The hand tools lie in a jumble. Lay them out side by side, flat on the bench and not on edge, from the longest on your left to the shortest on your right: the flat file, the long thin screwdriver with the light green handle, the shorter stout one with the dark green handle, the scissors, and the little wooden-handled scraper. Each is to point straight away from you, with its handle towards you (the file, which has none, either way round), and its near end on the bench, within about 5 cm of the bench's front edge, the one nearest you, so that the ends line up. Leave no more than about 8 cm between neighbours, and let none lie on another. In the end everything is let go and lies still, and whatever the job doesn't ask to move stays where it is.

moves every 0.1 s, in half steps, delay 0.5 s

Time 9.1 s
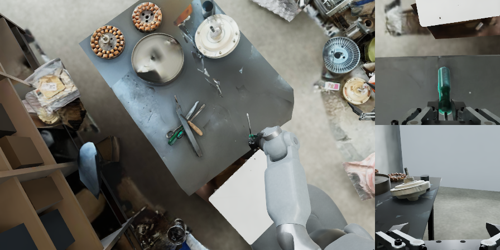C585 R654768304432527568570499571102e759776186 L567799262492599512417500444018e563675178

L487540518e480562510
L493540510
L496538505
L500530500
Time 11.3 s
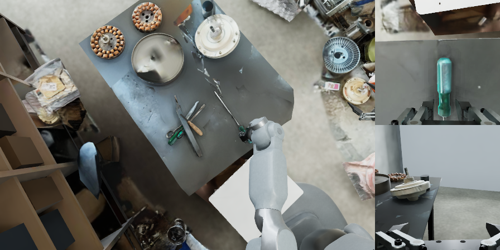C585 R654768304432527568570499571102e759776186 L560811269492599511417500444030e555697182

L398512495509492542500
L418520495505496529500
L436520502504498518500
L462508504504498508500e488526499
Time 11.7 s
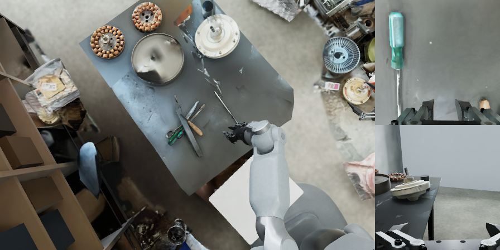C585 R654768304432527568570499571102e759776186 L538801270463592517424481438030e554691179

L489502502e489516494
hold
hold
hold
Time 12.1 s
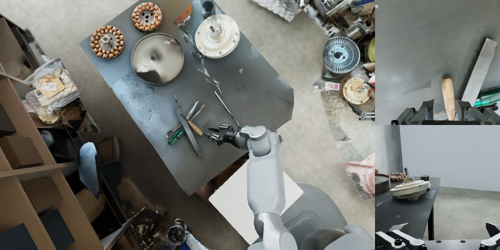C585 R654768304432527568570499571102e759776186 L520804269441579519433466433030e554694181

hold
hold
L487520508500498500500
L475542513500494500500
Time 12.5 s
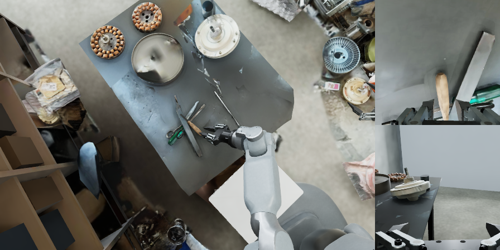C585 R654768304432527568570499571102e759776186 L517804269439577520435466432030e553698181

L474544508
L477528507
L481512505e490532497
L489512502e488530493
L496510499498498499470
L497502500500500500470
L499500502500500500481
